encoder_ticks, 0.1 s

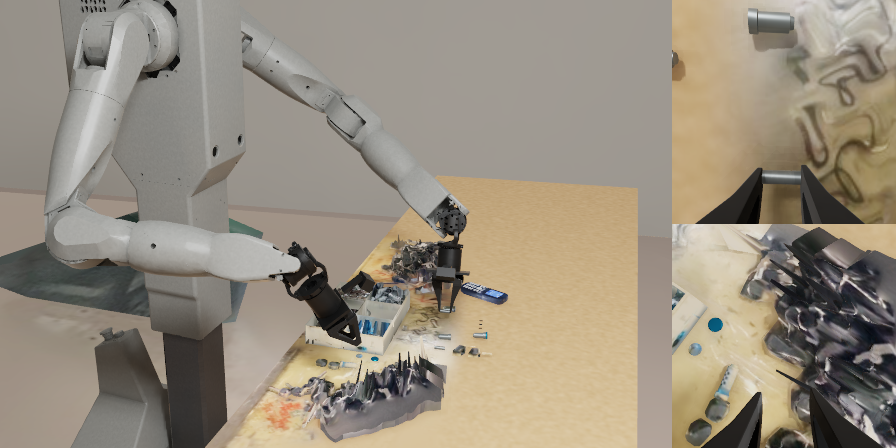R joints -2 -35 16 94 -8 -46 32, 561 -265 109, 45 34 -82, 60 -80 0, 29. L joints 50 24 -77 -51 10 23 50, 666 91 35, 4 -33 -94, -99 -17 1, 23. Torso joints -87. Base. Camera 1060 -1593 874, -35 87 -34, 93 37 0
2029,1645,2235,3112,1955,1530,2412,29,2621,2322,1169,1466,2164,2310,2622,23,-87,0,0,2048

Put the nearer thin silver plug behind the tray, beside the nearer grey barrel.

2029,1645,2235,3112,1955,1530,2412,29,2622,2313,1169,1482,2164,2300,2622,16,-87,0,0,2048
